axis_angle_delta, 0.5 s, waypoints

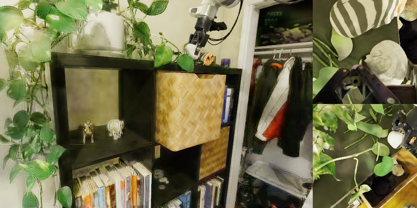R 646 13 433, 24 14 -96, -93 30 -19, 56. Camera 74 699 319, 77 -61 -18, -62 -79 3

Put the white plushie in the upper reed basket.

position: 0.5 -0.2 1.2; rotation: -0.90 -0.03 0.44 0.3; gripper: 1.6
